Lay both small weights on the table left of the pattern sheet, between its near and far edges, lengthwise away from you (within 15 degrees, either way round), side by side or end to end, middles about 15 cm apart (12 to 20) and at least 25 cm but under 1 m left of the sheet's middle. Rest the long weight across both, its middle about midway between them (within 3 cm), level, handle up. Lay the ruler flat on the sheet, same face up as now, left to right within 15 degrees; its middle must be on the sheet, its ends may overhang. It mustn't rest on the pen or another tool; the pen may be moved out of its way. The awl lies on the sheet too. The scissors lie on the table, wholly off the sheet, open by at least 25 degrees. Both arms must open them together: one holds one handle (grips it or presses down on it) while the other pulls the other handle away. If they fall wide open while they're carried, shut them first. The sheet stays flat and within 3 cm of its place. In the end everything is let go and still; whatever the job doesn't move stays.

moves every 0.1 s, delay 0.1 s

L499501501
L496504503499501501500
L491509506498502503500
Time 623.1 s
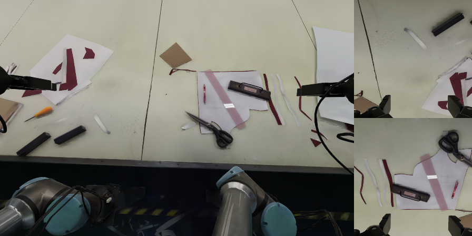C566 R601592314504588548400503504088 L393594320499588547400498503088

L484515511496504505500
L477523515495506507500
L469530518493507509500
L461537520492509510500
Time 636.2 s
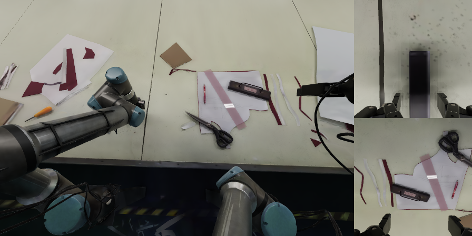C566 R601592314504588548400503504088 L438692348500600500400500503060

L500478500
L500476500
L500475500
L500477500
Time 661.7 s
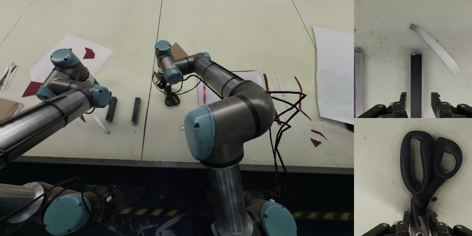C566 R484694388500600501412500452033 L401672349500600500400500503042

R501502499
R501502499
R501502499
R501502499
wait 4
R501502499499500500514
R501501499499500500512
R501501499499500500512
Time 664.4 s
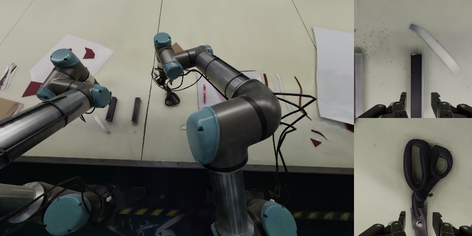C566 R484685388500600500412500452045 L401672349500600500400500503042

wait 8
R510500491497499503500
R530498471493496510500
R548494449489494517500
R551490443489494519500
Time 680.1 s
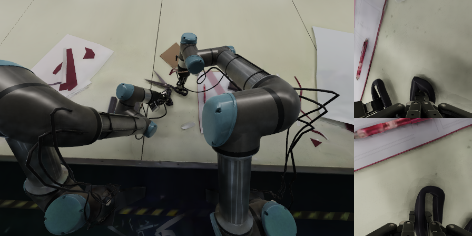C566 R506692386491598482459480411018 L487691365557576530432565465000

R502504499 L498503499
R501502499 L498503498
L498503498
L498503498
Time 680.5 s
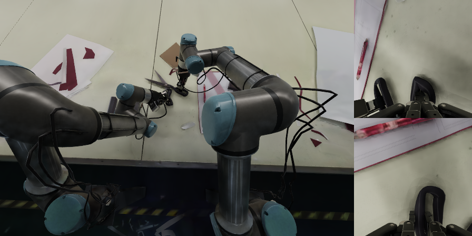C566 R506693386492598481459479411018 L487691365557576530432565465000

L498503498
L498503498
L498503498
L498503498
R500499501500500501514 L498503498
R500499501500500501508 L498503498
R500499501500500501508 L498503498
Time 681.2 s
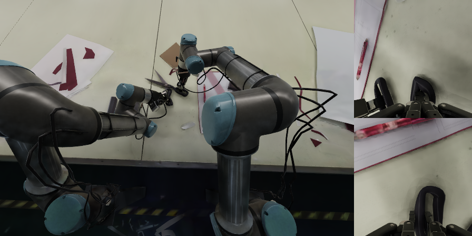C566 R506693385492598481459479411017 L487691365557576530432565465000

R500499501500500500508 L498503498
R500493501 L498497499
R500487501 L497492499
R501481502 L496487499
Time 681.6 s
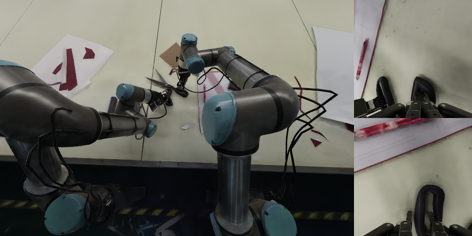C566 R507692386491598481459479411025 L487691365557577530432564464000

R501477502 L496482499
R501476503 L497479500
R501475503 L497479500
R501480502 L497483500
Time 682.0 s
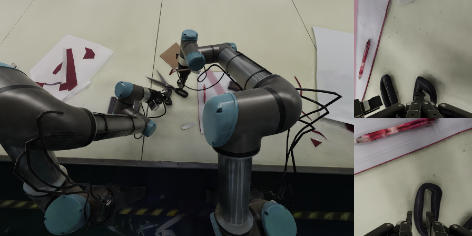C566 R507687386491598481459479411025 L486687365557577530432564464000

R501480502 L497483500
R501480502 L497482500
R502478503 L497480500
R502477503 L497479500
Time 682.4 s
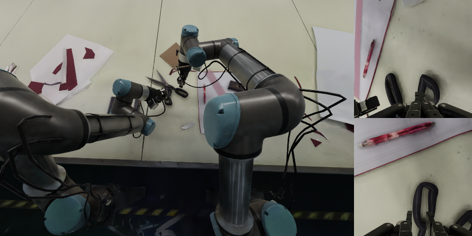C566 R507683387491598481459479411025 L485684365557577530432564464000

R502476503 L497478500
R502475503 L498477500
R501480502 L498481500
R501486502 L499486500
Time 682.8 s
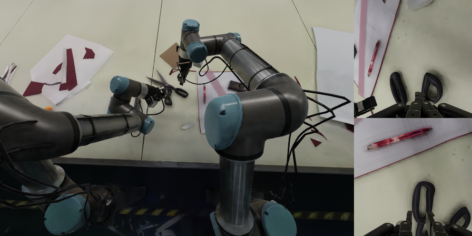C566 R507676387491598481459479411025 L484679365557577529432564464000

R501491501 L499491500
R500495501 L499495500
R500497500 L500497500
R500499500 L500498500
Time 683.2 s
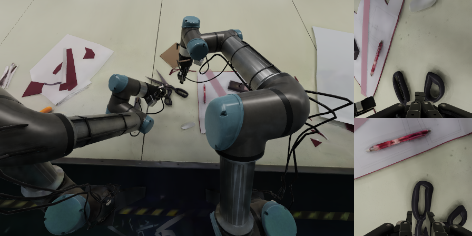C566 R507674388491598481459479411025 L484677365557577530432564464000

hold
hold
hold
hold
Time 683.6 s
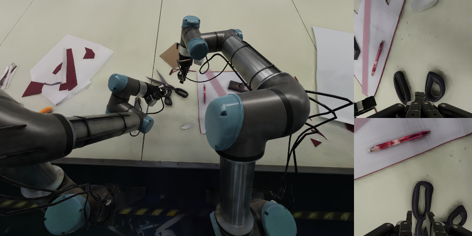C566 R507674388491598481459479411025 L484676365557577530432564464000

hold
L499501501
L495501503501501501500
L489502507502501502500
L482503512503502504500
L474504517505503506500
L465505522506504508500
L457507526507506511500
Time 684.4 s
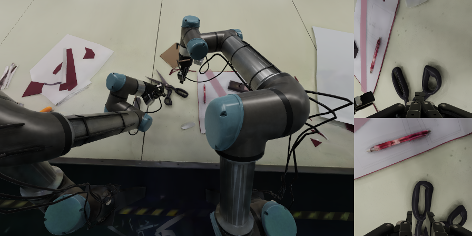C566 R507674388491598481459479411025 L480677368555578531429563468000

L448508530508507513500
L440509532508508514500
L432509534508509516500
L424509534508510517500
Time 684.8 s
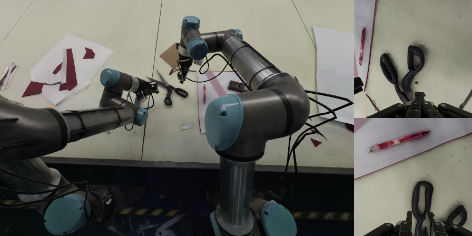C566 R507674388491598481459479411025 L467678375548581534421557477000

L416509534508512518500
L408509532508513520500
L401509530507514521500
L395509527506516522500
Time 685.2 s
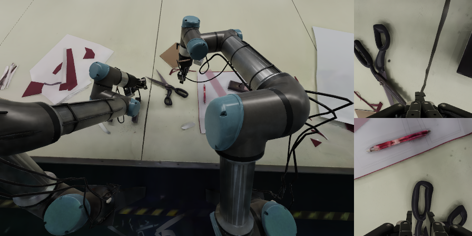C566 R507674388491598481459479411025 L447680383539585535411545489000

L390508523505517522500
L385508518504518522500
L381507512503519522500
L378507506501520522500
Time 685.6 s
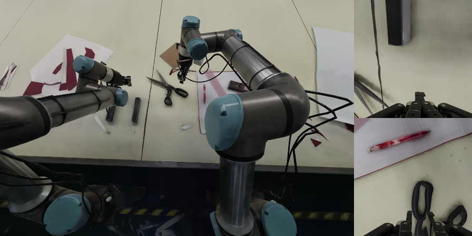C566 R507674388491598481459479411025 L420682389528590535404528504000

L376506500499521521500
L374505493498522521500
L374504487496522520500
L375503480495523519500
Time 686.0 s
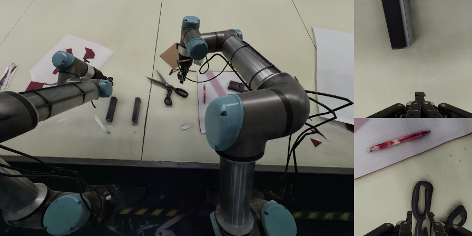C566 R507674388491598481459479411025 L390683389517594531403511521000

L377501474494523517500
L380500468493523516500
L383500463492523514500
L387499458492523513500
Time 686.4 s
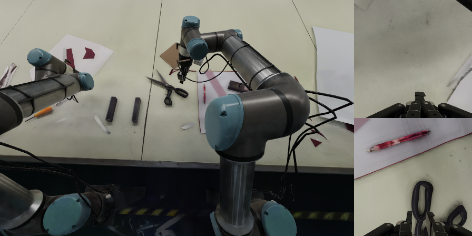C566 R507674388491598481459479411025 L361683383508597524408498539000

L392498454491523511500
L398497451491523510500
L405497448490522508500
L412496447490521507500
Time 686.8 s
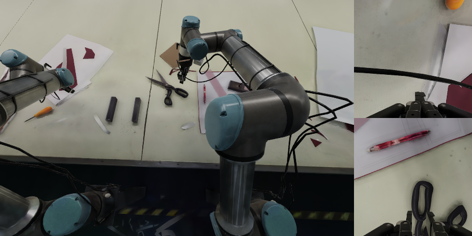C566 R507674388491598481459479411025 L338682374503599517416494554000

L419496447490520505500
L426496447491519504500
L433496449492517503500
L441496452492516502500
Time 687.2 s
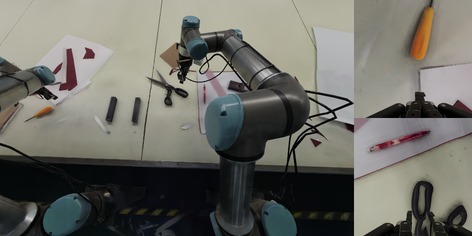C566 R507674388491598481459479411025 L316681360500600508428495570000

L448497456493514501500
L456497461494512501500
L464498467495510500500
L472498473496508500500
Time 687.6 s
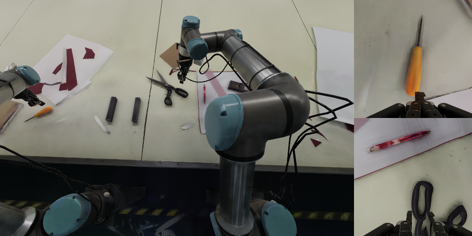C566 R507674388491598481459479411025 L303679349500600503437498578000

L480499481497506500500
L488500488498504500500
L493501493
L496501496
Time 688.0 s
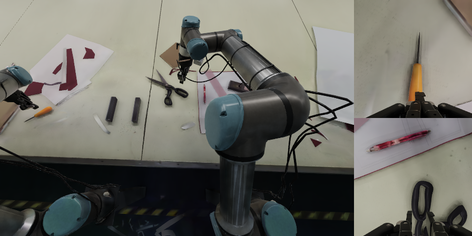C566 R507674388491598481459479411025 L299679345500600501441500581000

L498501498
L499501499
hold
R513499504501500500500
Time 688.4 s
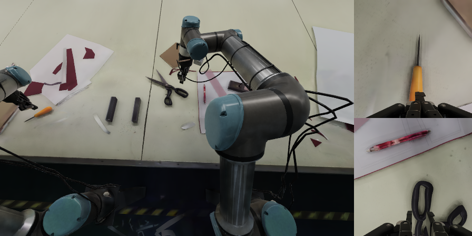C566 R507674388491598481459479411025 L299679345500600500441500581000

R546498512503499501500
R595496521506498501500
R650494525509497500500
R632495520508497500500
R600496512506498499500
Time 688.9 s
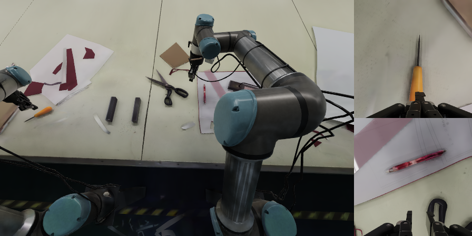C566 R532674393491599486461483410025 L299679345500600500441500581000

R625495505508497498500
R659495494509497496500
R639495493508497497500
R606496492506498497500
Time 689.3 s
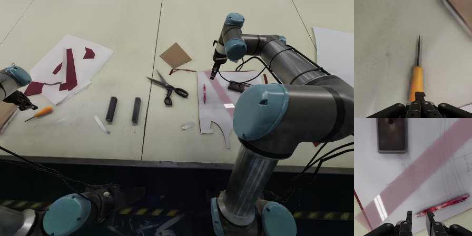C566 R563673394493599492463490408025 L299679345500600500441500581000

R620496481506497496500
R634496469506497495500
R613497472505497496500
R613497466504497495500
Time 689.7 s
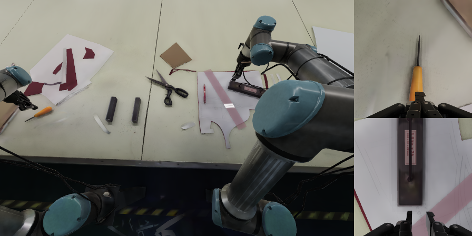C566 R592672390496600497464496407025 L299679345500600500441500581000

R588498469503498496500
R562498476502499497500
R539499484
R521499491
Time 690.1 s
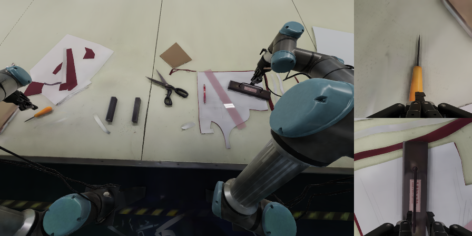C566 R612671383499600499466499406025 L299679345500600500441500581000

R510500495
R505500497
R502500498
hold
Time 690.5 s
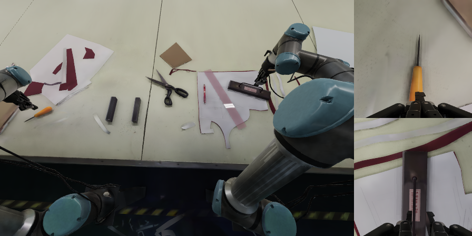C566 R614671382500600500466500406025 L299679345500600500441500581000

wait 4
R500513503
R500537507
R500549509
R500545507
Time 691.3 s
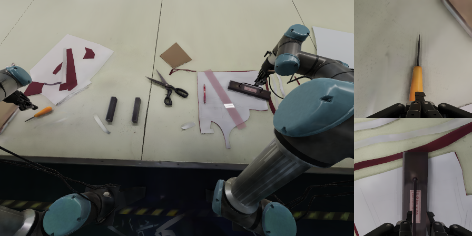C566 R615675383500600500466500406025 L299679345500600500441500581000

R500533505
R500520503
R500511501
R499506500
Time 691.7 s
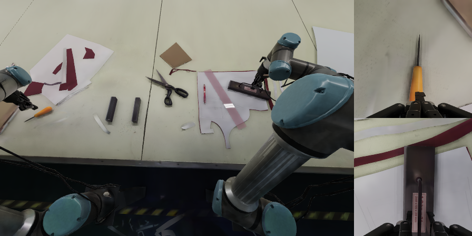C566 R615682384500600500466500406025 L299679345500600500441500581000

R499504500
R499503500
hold
hold
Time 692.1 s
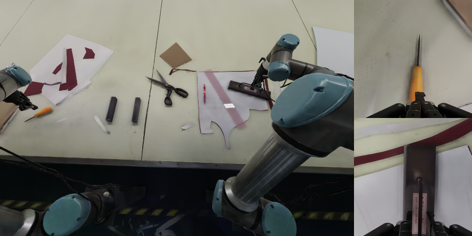C566 R615683384500600500466500406025 L299679345500600500441500581000

hold
hold
hold
R500499500500500500475
R500499500500500500475
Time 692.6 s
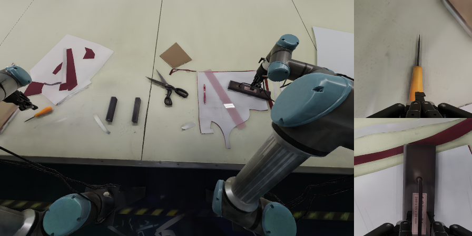C566 R615684384500600500466500406025 L299679345500600500441500581000

R500499500500500500475
hold
R501498500500500500488
R500498500500500500494
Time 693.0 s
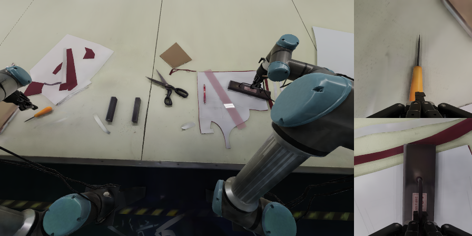C566 R615684384500600499466499406006 L299679345500600500441500581000

R500492500500500500494
R501486501501500500494
R501481501
R501475502
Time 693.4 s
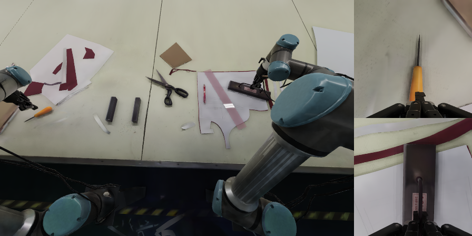C566 R614683383499600499466499406006 L299679345500600500441500581000

R501474502
R501479502
R501484502
R501489502
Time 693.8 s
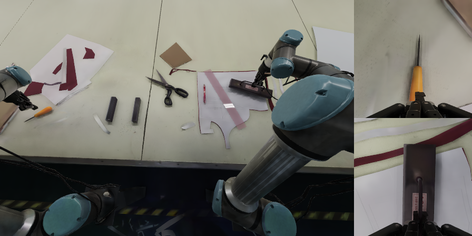C566 R614678383499600499466499406006 L299679345500600500441500581000

R501493502
R501495502
R501496502
R501498502
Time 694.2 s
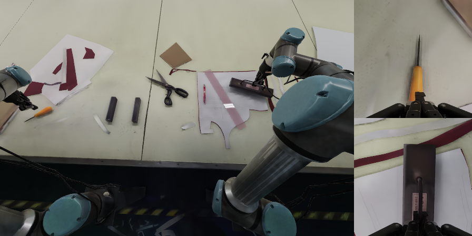C566 R614676384500600500466500406006 L299679345500600500441500581000

R501499501
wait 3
R494501503
R477500511499499500494
R449498522499497500494
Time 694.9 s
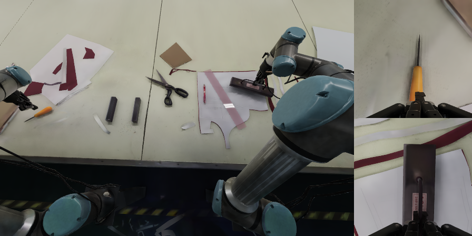C566 R614675385500600501466501406006 L299679345500600500441500581000

R414497534499496500494
R376496542499494500494
R393497534499495500494
R364497534499493500494
